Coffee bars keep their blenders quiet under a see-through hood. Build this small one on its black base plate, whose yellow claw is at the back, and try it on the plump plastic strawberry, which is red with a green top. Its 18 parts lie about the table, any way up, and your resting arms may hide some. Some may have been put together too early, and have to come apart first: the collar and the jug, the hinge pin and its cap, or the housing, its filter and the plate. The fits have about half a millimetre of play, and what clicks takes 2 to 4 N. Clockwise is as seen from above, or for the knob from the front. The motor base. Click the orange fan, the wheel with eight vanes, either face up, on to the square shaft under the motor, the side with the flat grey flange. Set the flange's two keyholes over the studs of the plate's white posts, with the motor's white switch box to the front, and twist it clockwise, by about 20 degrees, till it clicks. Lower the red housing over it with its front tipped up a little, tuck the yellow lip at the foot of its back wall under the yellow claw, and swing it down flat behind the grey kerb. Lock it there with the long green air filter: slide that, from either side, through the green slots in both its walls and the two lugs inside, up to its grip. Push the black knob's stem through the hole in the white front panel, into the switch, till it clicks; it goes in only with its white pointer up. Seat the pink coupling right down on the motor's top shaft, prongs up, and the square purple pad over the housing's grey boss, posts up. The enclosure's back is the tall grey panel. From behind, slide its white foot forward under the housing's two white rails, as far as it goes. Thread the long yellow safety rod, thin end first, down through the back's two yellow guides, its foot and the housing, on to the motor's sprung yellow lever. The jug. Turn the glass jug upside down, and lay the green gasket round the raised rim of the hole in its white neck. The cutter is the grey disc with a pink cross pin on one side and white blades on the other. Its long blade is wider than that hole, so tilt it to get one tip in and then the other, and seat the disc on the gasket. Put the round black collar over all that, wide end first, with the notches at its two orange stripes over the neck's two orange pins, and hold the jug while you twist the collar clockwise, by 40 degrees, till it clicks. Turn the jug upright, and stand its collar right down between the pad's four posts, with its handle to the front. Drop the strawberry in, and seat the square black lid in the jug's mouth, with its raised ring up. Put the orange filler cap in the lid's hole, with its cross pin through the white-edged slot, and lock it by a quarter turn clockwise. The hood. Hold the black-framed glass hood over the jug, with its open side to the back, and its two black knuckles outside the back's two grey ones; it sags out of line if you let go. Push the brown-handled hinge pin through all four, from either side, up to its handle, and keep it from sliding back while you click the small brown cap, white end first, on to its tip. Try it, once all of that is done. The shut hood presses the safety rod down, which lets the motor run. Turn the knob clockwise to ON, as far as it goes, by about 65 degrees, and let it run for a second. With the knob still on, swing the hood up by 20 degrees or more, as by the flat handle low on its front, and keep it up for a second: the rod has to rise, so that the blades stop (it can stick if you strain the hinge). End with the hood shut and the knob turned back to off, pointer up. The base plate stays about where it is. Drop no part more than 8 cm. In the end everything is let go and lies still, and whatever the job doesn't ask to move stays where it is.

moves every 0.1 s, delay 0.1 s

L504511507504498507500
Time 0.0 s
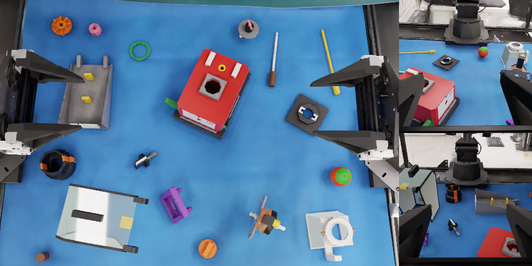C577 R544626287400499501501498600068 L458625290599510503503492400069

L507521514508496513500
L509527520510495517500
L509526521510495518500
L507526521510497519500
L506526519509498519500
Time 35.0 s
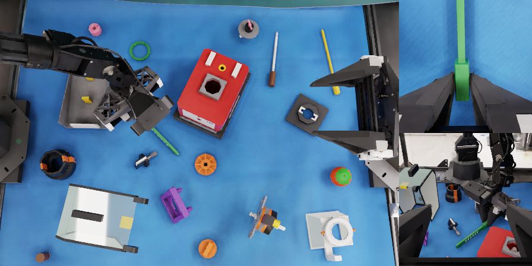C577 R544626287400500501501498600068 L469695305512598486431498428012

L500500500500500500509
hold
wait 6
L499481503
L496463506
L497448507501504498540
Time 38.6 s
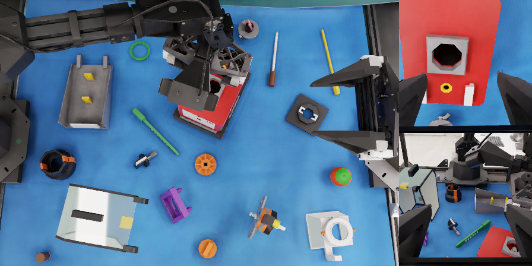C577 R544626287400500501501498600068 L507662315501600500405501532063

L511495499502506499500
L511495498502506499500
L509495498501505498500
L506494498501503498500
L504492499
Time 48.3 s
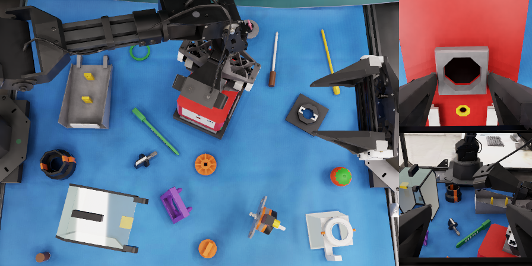C577 R544626287400500501501498600068 L511672316495599490408500539046

L502497502496499500490
L501498502
L500499502
L499499501
L499499499
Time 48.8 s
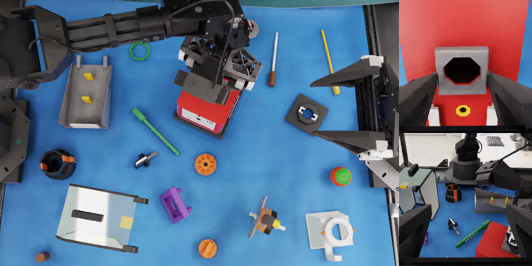C577 R544626287400500501501498600068 L511671315494599486408500539046

L498499498
L498499497
L498498499
L499497500
L499496500
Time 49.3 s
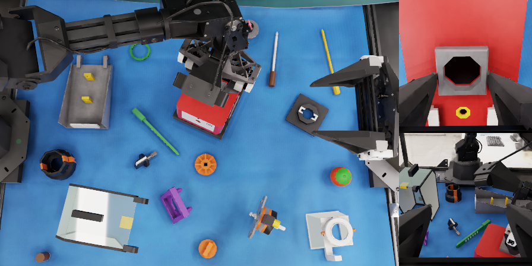C577 R544626287400500501501498600068 L511672314494599486408500539046

L499496501
L499496501
L499496501
L500496501
L500496501
L501496501
L501497501
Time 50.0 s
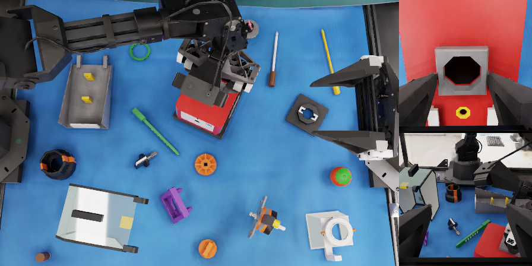C577 R544626287400500501501498600068 L510672314494599486408500539046

hold
hold
R499505492505497497500 L500484500
R497510483510493494500 L500469500
R497509482509493494500 L501467501
R496509480510491494500 L491473510
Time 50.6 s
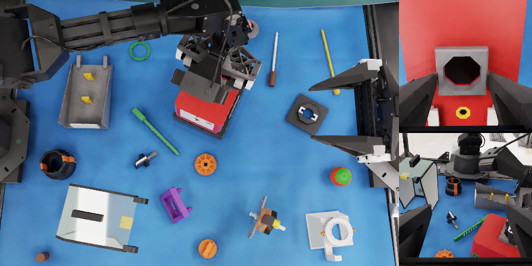C577 R544629285400504498498491600068 L510666314494599486408500539046

R496508479511491494500 L481479520
R497506481510492494500 L478484524
R498505480510491495500 L472491527
R498505480510491495500 L468496526
R498506481511491495500 L467498525
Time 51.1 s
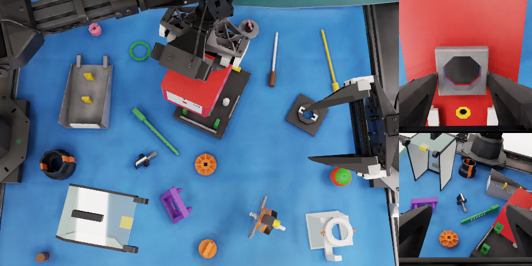C577 R544634278402516488485476596068 L502657321496599486408502539046

R499506481511491496500 L465500524
R500506481512491496500 L463501523
R500505482511491496500 L463502520
R500505481511491496500 L462503518
R501505481511491496500 L460505516
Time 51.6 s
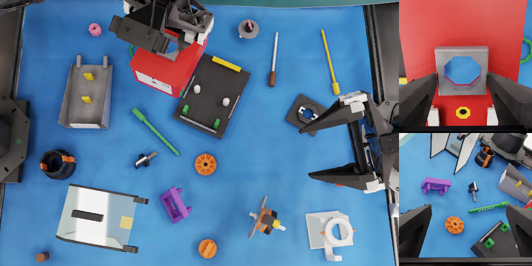C577 R545639272406527480470461587068 L487655330496599486408502539046

R501505482511491497500 L461506515
R502505483512490497500 L460508513
R503505482513490497500 L459509510
R502504484511491497500 L464510508
R503505483512490497500 L470510506
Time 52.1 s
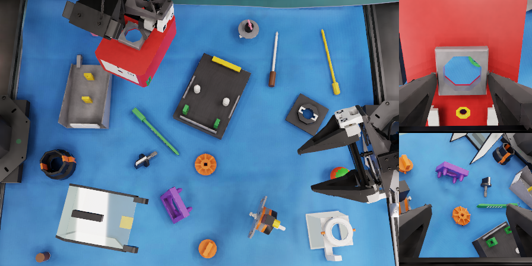C577 R546643266411538474456448573068 L470654335497599487408502539046

R504506482514488497500 L472511504498501502490
R506508480516487497500 L481511503498501503490
R506508480516487497500 L490509503498500502490
R507507481517486498500 L496509501498500503490
R507506483517486498500 L498509500498501503490
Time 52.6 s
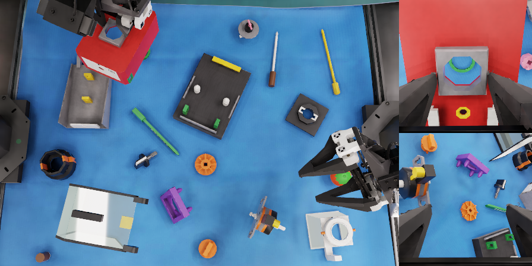C577 R549648260419550469442436549068 L462655336497599487408503539046

R507506484517487498500 L498509501
R507506484516487498500 L498509501
R507505484517486499500 L498509501
R507504486517486500500 L498507501
R506504487517487500500 L498505501
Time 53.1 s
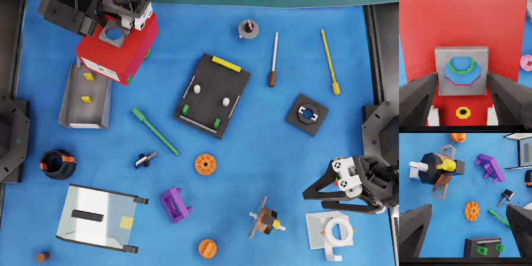C577 R552653255428562470432428516068 L462656336496599486408502539046

R504504488517487499500 L500503500
R502504489518487499500
R500503489517488499500
R498504490517489499500
R496504490518489499500
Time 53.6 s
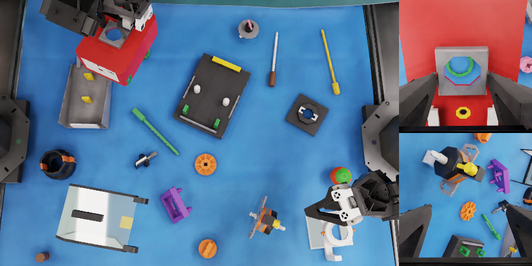C577 R553656252435572476430431482068 L462657337495599485408501539046

R494505491518489498500
R493505491518488498500
R492506492518489497500
R491507492518489497500
R491506492518489497500
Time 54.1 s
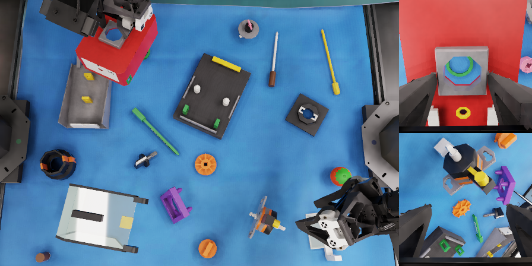C577 R550660250442581488433445451068 L462657337495599485408501539046

R491507492518489497500
R491507491517489496500
R492508492517488496500
R492507492517488496500
R493508492517488496500
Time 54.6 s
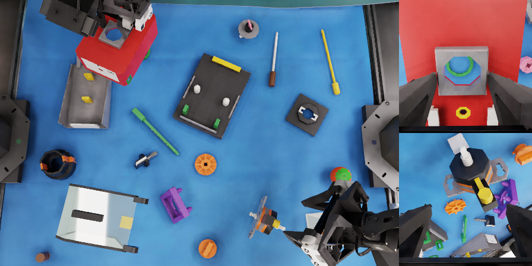C577 R546665248450586503440468427068 L462657337495599485408501539046

R496503493511492497500
R496502494509493498500
R496502494510493498500
R496503494510492497500
R497500494507494498500
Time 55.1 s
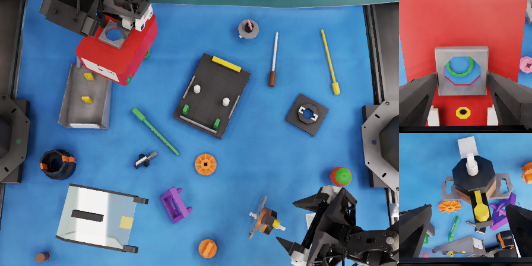C577 R543669247455588514448487416068 L462657337495599485408501539046

R498500495506495499500
R498500495507494498500
R498501494508493498500
R498501495507494498500
R499498495504496499500
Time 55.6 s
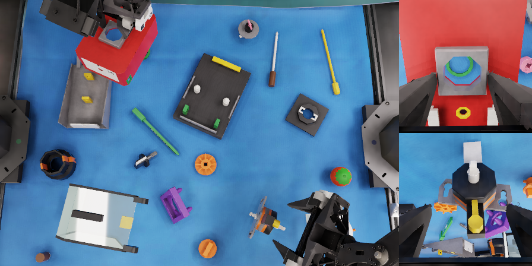C577 R542672246458588521455499411068 L462657337495599485408501539046

R499496496
R500494496
R500494496
R501495497
R501494496
R501495497
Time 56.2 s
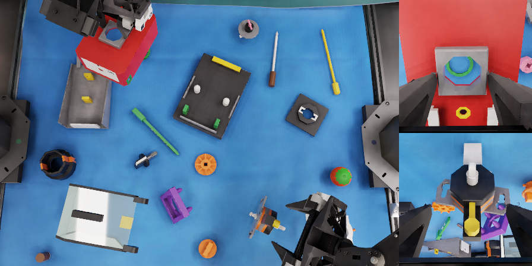C577 R541673245458588522456502410068 L462657337495599485408501539046

R500496499
R500496499
R500497499
hold
hold
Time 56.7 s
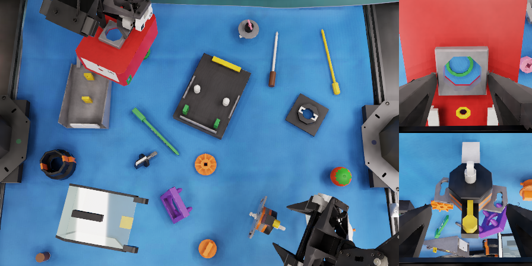C577 R542672244458588522457502410068 L462657337495599485408501539046

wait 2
R495509501
R491516503499500501500
R490521505
R494518508
R496518510
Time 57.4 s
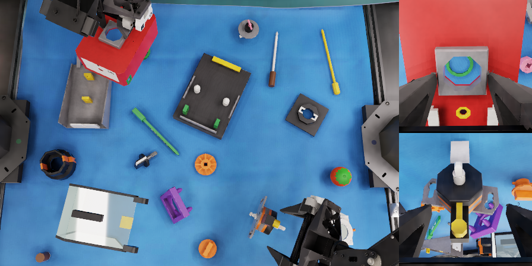C577 R539674243455587519459499409068 L462657337495599485408501539046

R497518510
R498519511
R498518511
R499517510
R499516510
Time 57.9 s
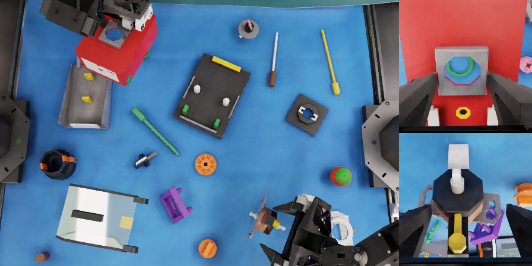C577 R536678244455587519459498409068 L462657337495599485408501540046

R499516510
R500515510
R501512510
R503511509
R503510509
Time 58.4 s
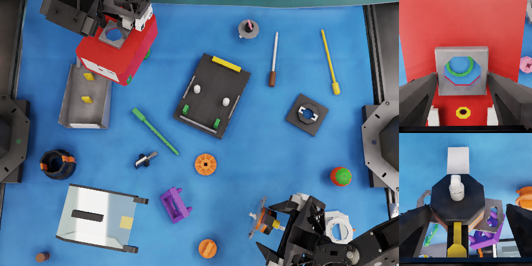C577 R535680244455587519459498409068 L462657337495599485408501540046

R503509509
R503509509
R503509508
R502506507
R502504504
R501502502
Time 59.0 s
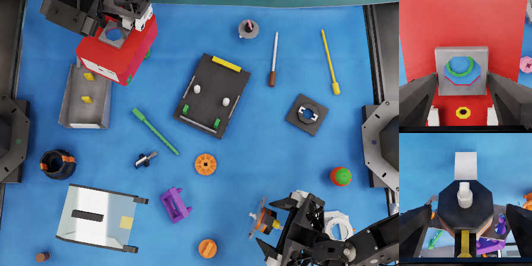C577 R535682246457588521458500409068 L462657337495599485408501540046

hold
hold
R501501500500500500460
R500500500500500501460
R500500500500500500460
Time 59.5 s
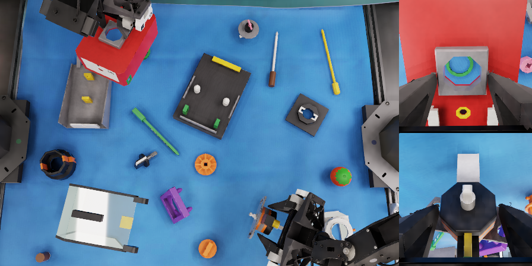C577 R536682247457588521457500410051 L462657337495599485408501540046

R500500500500499500460
R500500499500500500460
R500500500500499500460
hold
hold
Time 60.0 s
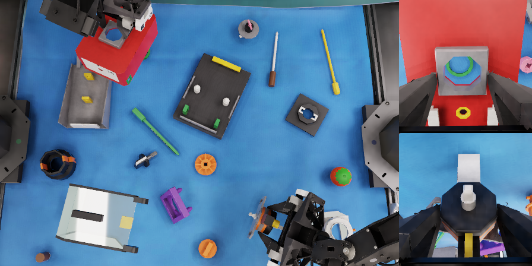C577 R536683247456588521457500409048 L462657337495599485408501540046

hold
hold
R500489500496504500490
R499478500493507500490
R497480499488512501490
R493484497485515503490
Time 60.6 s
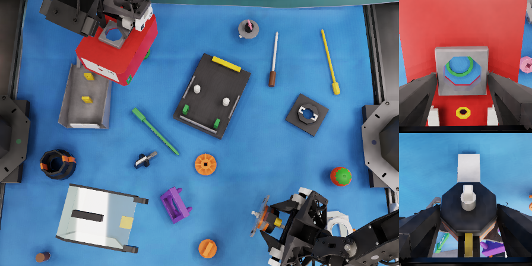C577 R537681248459589520453498412048 L462657337495599485408501540046

R492489496483516504490
R490490495482517504490
R491491496482517504490
R491492497483517503490
R491492497483516503490
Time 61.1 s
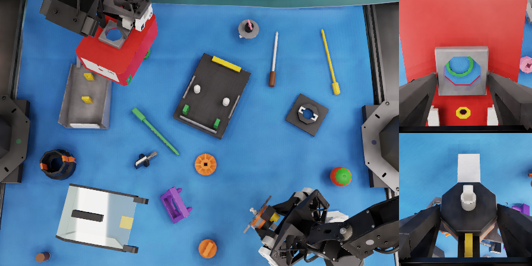C577 R535680247460591509433478429048 L462657337495599485408501540046

R492492498483517503490
R492491498483517504490
R491491499483517503490
R491490499483517503490
R490489499483518503490
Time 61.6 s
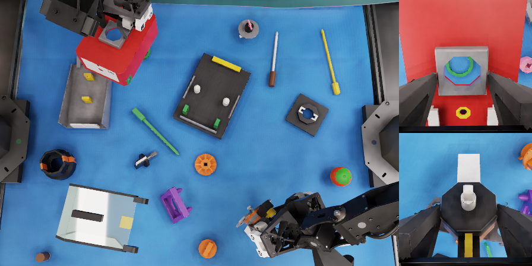C577 R533679247459591498419462455048 L462657337495599485408501540046

R490489499483518504490
R489488500483517504490
R488488501483517504490
R488487501483518504490
R488486501483518504490
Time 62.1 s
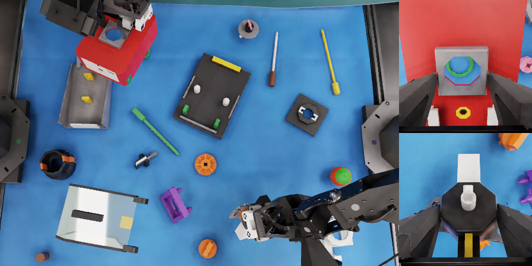C577 R529678248454588489413453487048 L462657337495599485408501540046

R488485501483517504490
R487485503483517504490
R487484504483518504490
R486483505483518504490
R486483504483518504490
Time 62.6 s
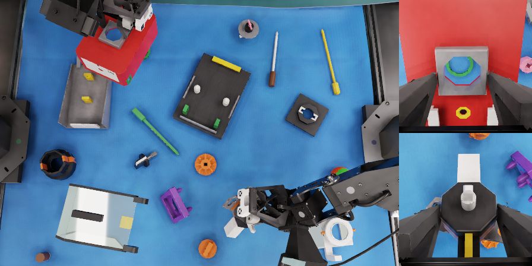C577 R526676250448584483415451521048 L462657337495599485408501540046

R486483505483518505490
R486482506483518505490
R485481507483517505490
R485481508483517506490
R485484509483518506490
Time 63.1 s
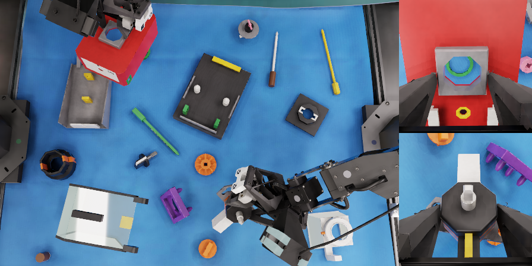C577 R521672253440577479427457552048 L462657337495599485408501540046

R484486510483518506490
R484490511483517506490
R484493512483517506490
R484500515483518506490
R484504515484518506490
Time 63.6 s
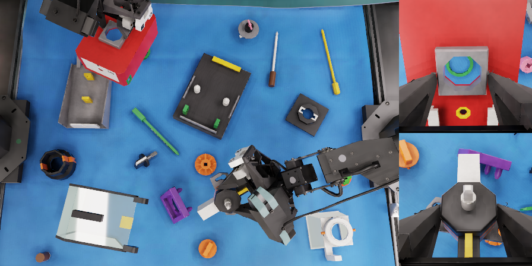C577 R516671257430568479446468578048 L462657337495599485408501540046

R485508518484518505490
R485511520485518506490
R487513522486518507490
R488512522486518507490
R492506515491512505490
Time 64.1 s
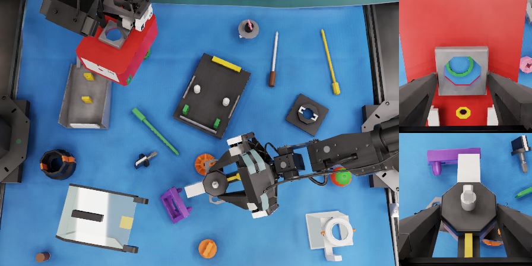C577 R511677265421559486472485595048 L462657337495599485408501540046

R494505514493510505490
R495504514492510505490
R495505515492510505490
R495502513494509505490
R496501511495507504490
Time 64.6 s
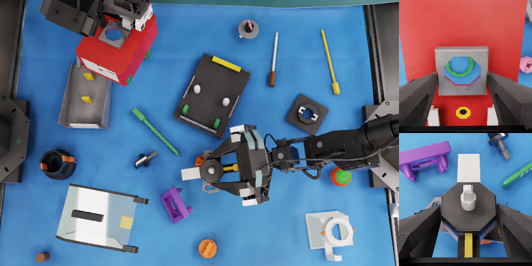C577 R509681271416554492487495599048 L462657337495599485408501540046

R497500509496506504490
R498500509496506504490
R498500509496506504490
R497500508496505503490
R498499507497504503490
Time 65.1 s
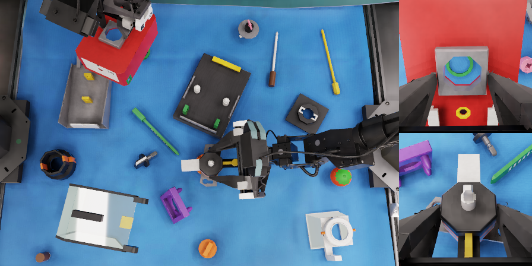C577 R509683274414551496496500600048 L462657337495599485408501540046

R498498505498503502490
R498497502499502502490
R497496501
R498496500
R497495500
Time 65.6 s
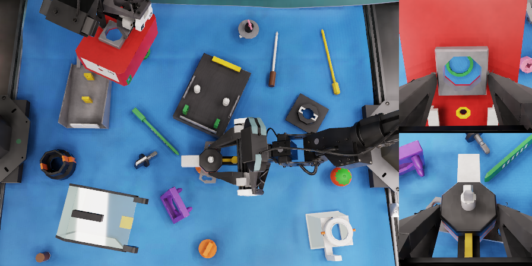C577 R509684276414550498499501600048 L462657337495599485408501540046

R497495500
R498496500
R499497499
R499497500
R499497499
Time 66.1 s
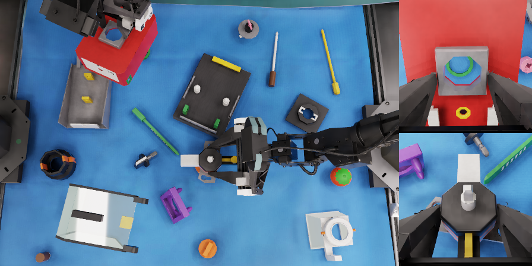C577 R509683276413549499499502600048 L462657337495599485408501540046

R499498499
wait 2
R500502500
R500505500
R500507500
R501508500
R501506500
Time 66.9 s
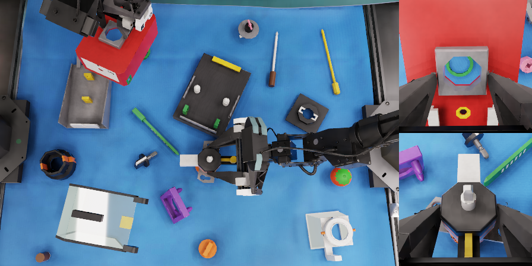C577 R508684276412548499499501600048 L462657337495599485408501540046

R501505500
R501505500
R501505500
R501504500
R501503500
R501502500
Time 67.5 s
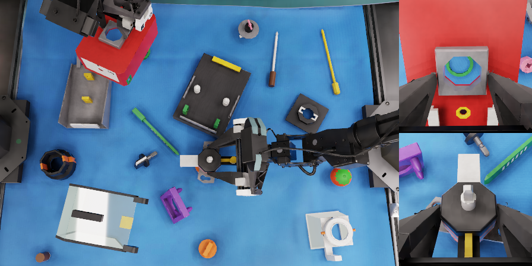C577 R508684276413549499499502600048 L462657337495599485408501540046

hold
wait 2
R498502500
R495504499
R494503499
R493499499
